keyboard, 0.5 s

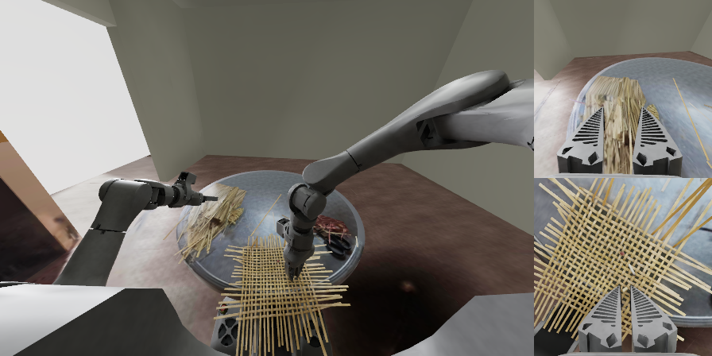R 103 568 334, 0 100 0, 83 0 56, 19. L -293 442 640, 17 59 79, 98 0 -21, 80. Base. Camera 592, 0 46 89, 100 -1 0

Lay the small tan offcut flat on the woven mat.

R> d24 r75 w8 z76
